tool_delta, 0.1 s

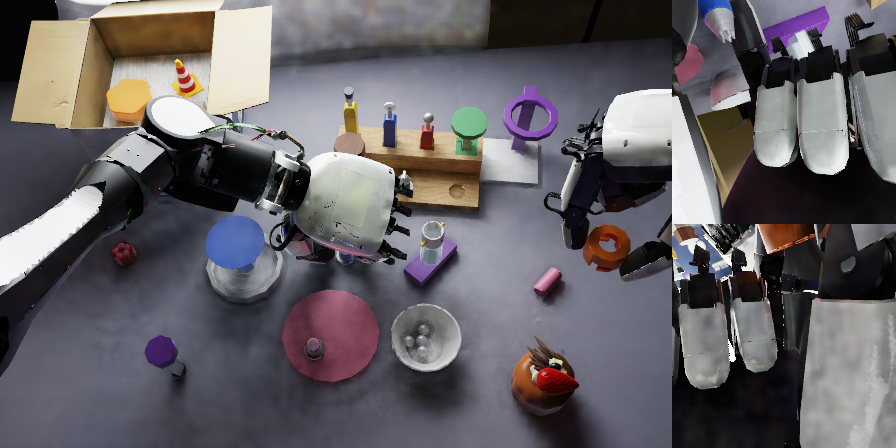R 188 567 267, -53 48 -70, 79 0 -61, 32, tips 40 99 68, 43 42 73, 22 73 5, 37 71 -9, 48 71 -25. L -43 699 337, -5 87 -49, 100 0 -9, 20, tips 45 -94 69, 44 -47 71, 22 -72 11, 34 -72 -3, 47 -70 -18. Camera 712, -7 88 47, 100 8 0

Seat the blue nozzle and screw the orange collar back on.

R500500500500500500491t500500500l500500500 L500500500500500500482t500504499i500497499r500500500
